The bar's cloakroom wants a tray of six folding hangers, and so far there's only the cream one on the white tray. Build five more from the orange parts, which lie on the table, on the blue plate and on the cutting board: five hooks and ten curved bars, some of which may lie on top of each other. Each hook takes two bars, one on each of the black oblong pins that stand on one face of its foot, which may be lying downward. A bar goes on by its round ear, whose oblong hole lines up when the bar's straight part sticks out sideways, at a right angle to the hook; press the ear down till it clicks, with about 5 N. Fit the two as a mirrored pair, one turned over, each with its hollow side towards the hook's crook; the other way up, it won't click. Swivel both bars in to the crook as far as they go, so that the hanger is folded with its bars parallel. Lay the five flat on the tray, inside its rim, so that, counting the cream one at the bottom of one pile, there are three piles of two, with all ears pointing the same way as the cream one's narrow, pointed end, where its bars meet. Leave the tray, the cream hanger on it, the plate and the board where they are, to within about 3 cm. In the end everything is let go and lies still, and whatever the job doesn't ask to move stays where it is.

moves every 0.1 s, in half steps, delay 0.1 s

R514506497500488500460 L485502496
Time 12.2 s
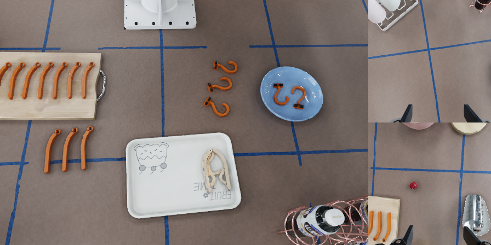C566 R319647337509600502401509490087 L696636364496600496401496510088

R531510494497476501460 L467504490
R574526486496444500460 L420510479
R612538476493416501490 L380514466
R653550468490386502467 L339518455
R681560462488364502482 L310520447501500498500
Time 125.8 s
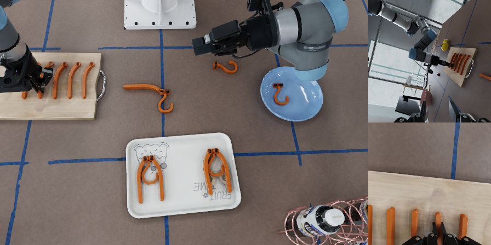C566 R402693364500600500401500488010 L510631361402518488513593535044

R584368492505506459490 L470470509526510531500
R626360491507510438490 L484486506513506514500
R660362488508512421490 L492494503506502507500
R682364487510512411490 L495498502
R691366486512512407490
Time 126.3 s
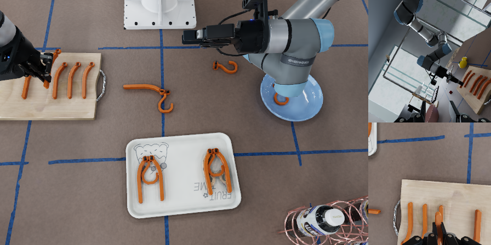C566 R416675363523597502403523492010 L505625362400501494498587548044

R695368486512512405490
R697366487515510404490
R697366487516510402490
R695366488518508403490
R695366488518508401490
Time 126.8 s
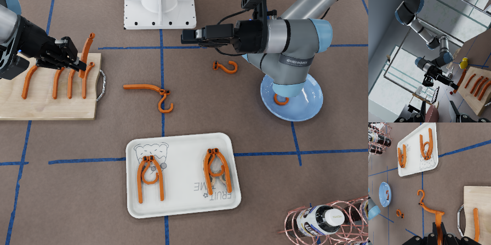C566 R446655360567574504426567501009 L505625362400500494497587549044

R694368489520506402490
R694368489520504402490
R688370489521504405490
R680374490520502408490
R649396492517502425490
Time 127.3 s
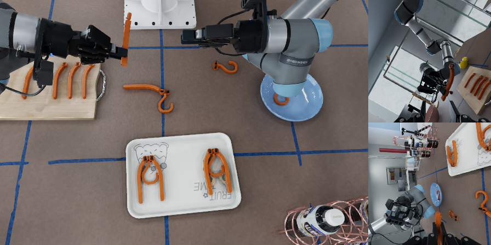C566 R476636357595531506468594510009 L505625362400500494497587549044

R618416494513502438490
R578444496508500460490
R545466497506500476490
R524482499504500486490
R511492500502500494490
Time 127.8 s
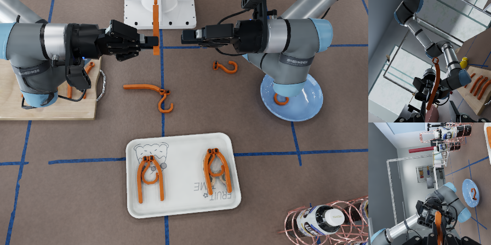C566 R492624357600502506497599516010 L505625362400500494497587549044

R504496500
hold
hold
hold
L492494509500500500481
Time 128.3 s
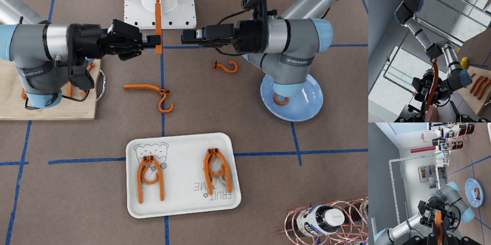C566 R494624356600500506499598517010 L505626362400500494497587549044

L482488521500500500481
L462474547503500499481
L445464572
L431466569503500499492
L425470559
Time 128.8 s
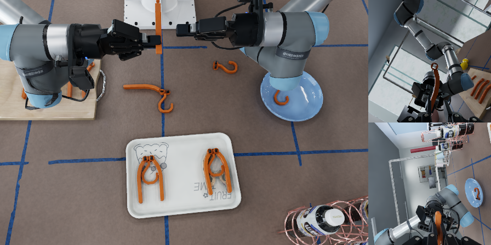C566 R494624356600500506499598517010 L501623366400501494497587549025

L433482541
L441490525
L459494515
L473496508
L484498506
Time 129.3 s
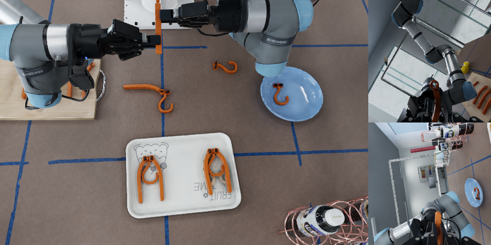C566 R494624357600500506499598517010 L492620372400501493498587549025

L491500505
L494500504
L497500503
L497500503500500500489
L499500502500500500489
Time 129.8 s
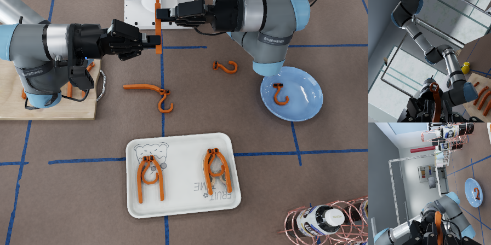C566 R493624356600500506499598517010 L491620372400501494498587550025

L499500502500500500476
L500500500500500500476
L500500500500500500484
L502500501500500500486
L502502501500500500490
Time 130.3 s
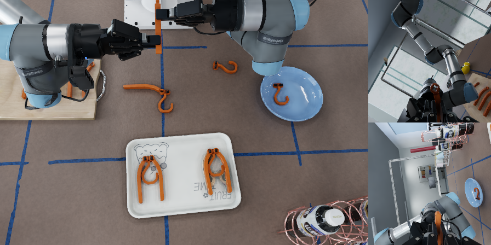C566 R493624357600500506499598517009 L491620372400501493497587549011

L502502501500500500490
L502502501500500500490
hold
R500500500500500500514
R500500500500500500514
R500500500500500500514
R500500500500500500514
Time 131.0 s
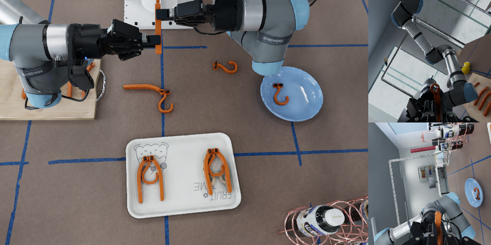C566 R493624357600500506499598517011 L491620372400501493497587549011

R483500499500500500511
R468500499
R428518502486498507500 L515500500
R392536504470494513500 L532500501
R394580518433488530500 L575520497518496484490
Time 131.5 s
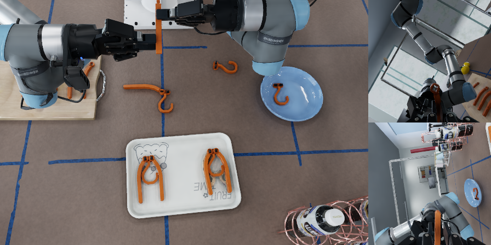C566 R490624356600501506498599516023 L491620373400501494498587550011

R409618529400482546500 L612536493533492468490
R429650539373472557500 L643572485561484439490
R444670545360460564500 L665600480584476416490
R452682551354446566500 L678622476599462401490
R454692556352434571500 L688634474606450391490
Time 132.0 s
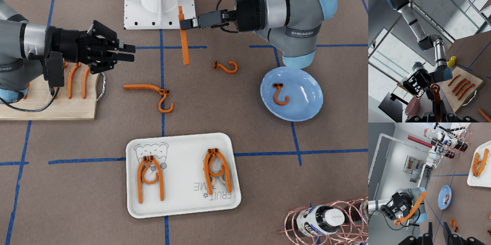C566 R477641360596527508477592467023 L507628371403524491512573567011

R455700559352416571500 L694638474605436388490
R452710562352402576500 L696640475600424384490
R452716562356390577500 L699640477589412384490
R449720563361380580500 L701642477579400382490
R455700555385394570500 L703640478566394382490
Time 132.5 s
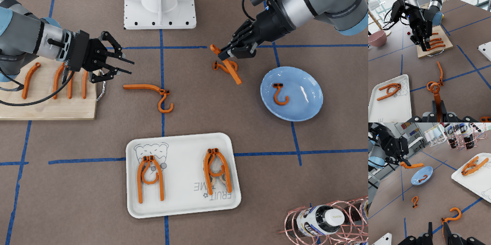C566 R473663365581558507474547416023 L533649367436576492513521597011

R458680547407408560500 L703638478554390379490
R466642540430428546500 L678616485541404394490
R472600529454448532500 L647592491532420411490
R483558519474470519500 L603560498520444437490
R491530511489484511500 L563532501512466462490
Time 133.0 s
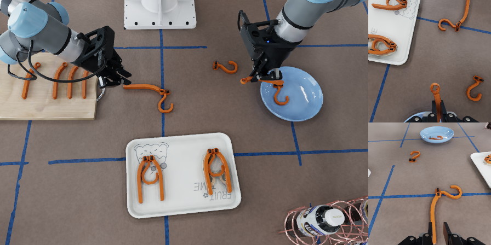C566 R468685371560580505504503400023 L558667363487599497470499595010

R497514507496492505500 L534516502507482479490
R498506506 L515508500502492490490
R500502504 L507502499502496496490
hold
hold
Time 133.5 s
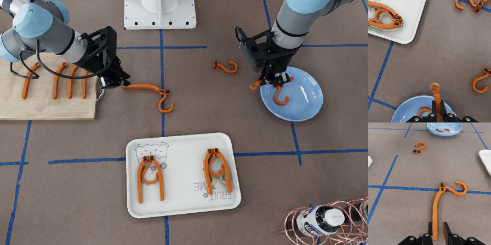C566 R467688372557582505509500400023 L564671364500600500459500591010

hold
hold
hold
R506512501 L481504503
R510526502 L463510506
R510542502 L410522516
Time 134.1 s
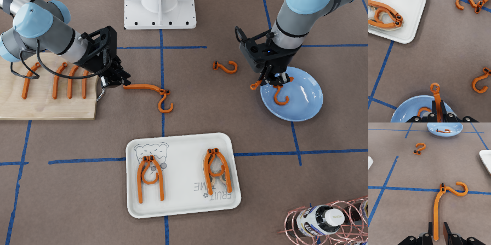C566 R468688372557582505509500400023 L564671364500600500459500591010

R507554503 L363536526
R506552502 L319546536
R502546501 L291554541
R500532500 L273558546
R500522500 L264560549
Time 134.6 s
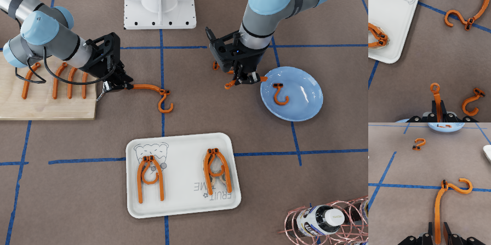C566 R469695373557582505509500400023 L544676367500600500459500591010

R498512499 L271570548
R498508499 L280580545
R498504499 L334584538
L383584528
L431564518
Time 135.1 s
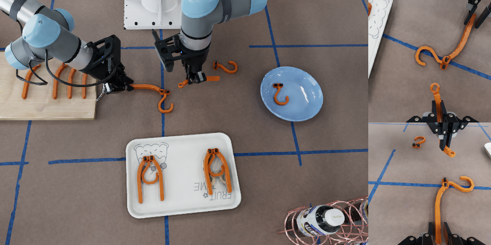C566 R469697373557582505509500400023 L512686372500600500459500591010

L462544512
L481526509
L489514506
L493506506
L496502505
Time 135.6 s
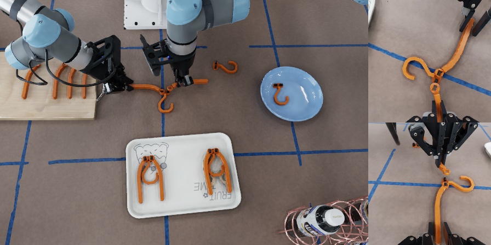C566 R469697372557582505509500400023 L505693374500600500459500591010

hold
hold
hold
hold
hold
L497502497
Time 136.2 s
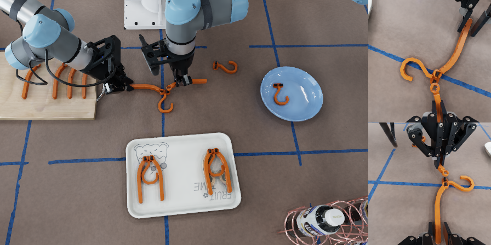C566 R469697372557582505509500400023 L505693375500600500459500591010

L493506497498502499490
L493510497
L494514498
L496516498
L498516499
L498520499
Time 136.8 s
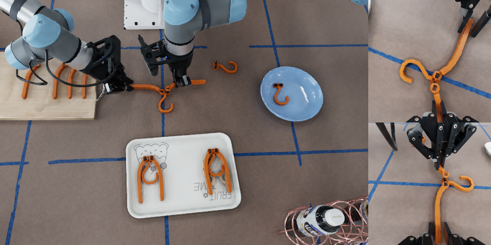C566 R469697372557582505509500400023 L504694374500600500460500591010

L498524499
L498524499
L498522499
L498520499
L500518500
